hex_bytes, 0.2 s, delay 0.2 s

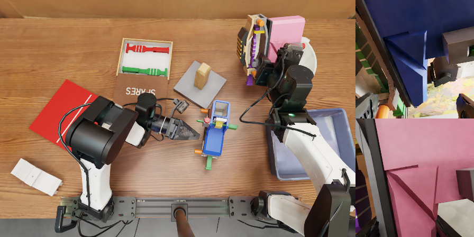R 284 597 382, 2 31 95, 99 9 -5, 45. L 63 717 169, 95 3 -31, -5 -97 -23, 66. Camera 816, 1 95 30, 100 -1 0

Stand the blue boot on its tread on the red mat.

7A192A8A572171F925FFF7F97FE8008067FE80551B
